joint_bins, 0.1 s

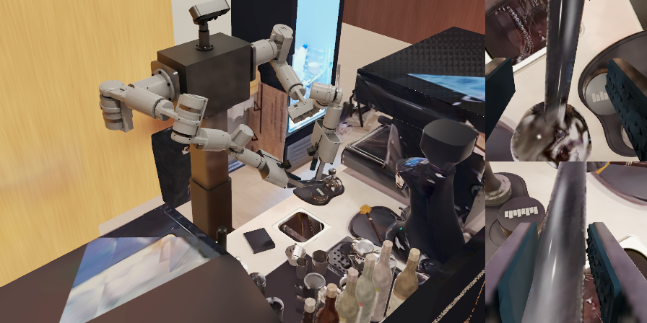R joints -1 102 -28 -83 26 30 84, 425 92 152, 40 71 -58, 87 -49 1, 26. L joints 17 110 -59 -55 -41 120 69, 460 144 193, -9 -15 -98, -87 50 0, 50. Torso joints 340. Base. Camera 1412 -1075 1282, -61 55 -56, 67 75 0

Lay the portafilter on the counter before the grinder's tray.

128 128 128 128 128 128 129 0 130 127 130 128 127 126 128 135 128 128 128 128
